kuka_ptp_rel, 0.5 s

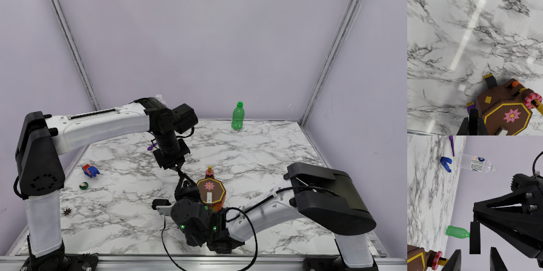R joints 83 121 66 38 69 -85, 211 53 148, 97 23 -10, 5 21 98, 24. L joints -50 111 102 -70 -1 -78, 266 86 152, 13 -12 -98, 46 -87 17, 10. Camera -174 1 659, 77 -1 -64, 0 -100 1

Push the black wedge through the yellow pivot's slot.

R: PTP_REL {A1 -1.57, A2 1.17, A3 1.26, A4 0.85, A5 -1.53, A6 -0.87}
R: GRIP(23.7)
L: GRIP(0.4)
